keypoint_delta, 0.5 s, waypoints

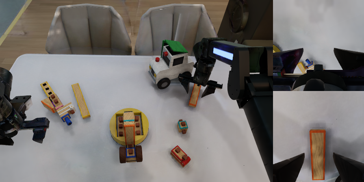R 249 668 546, 0 100 0, -93 0 38, 56. L -308 525 257, 0 100 1, -100 0 -8, 78. Camera 702, 0 76 64, 100 0 0

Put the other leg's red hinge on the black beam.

R502520499506500500498501503 L500500500496500500504500500
